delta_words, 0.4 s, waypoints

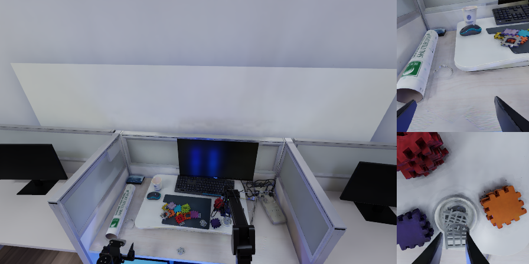R 177 1005 716, 1 98 20, 100 0 -4, 27. L -391 1003 552, 7 27 96, 99 7 -9, 87. Camera 1121, 0 50 86, 100 0 0

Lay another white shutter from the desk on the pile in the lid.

R right 1 down 21 away 6 tipaway 2 close 7 L right 0
